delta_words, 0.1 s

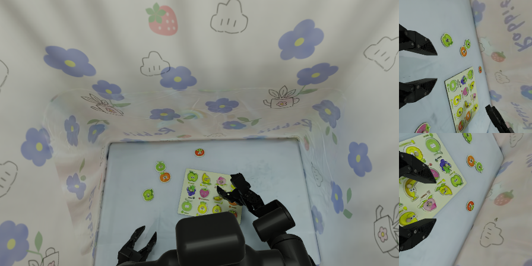R 99 1176 292, -45 70 55, 78 1 63, 75. L -233 1184 80, 38 50 78, 90 0 -44, 51. Camera 1291, -2 91 41, 100 2 0

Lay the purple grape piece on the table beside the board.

R left 66 down 24 near 12 tipnear 1 ccw 7 tipright 1 close 11 L open 1
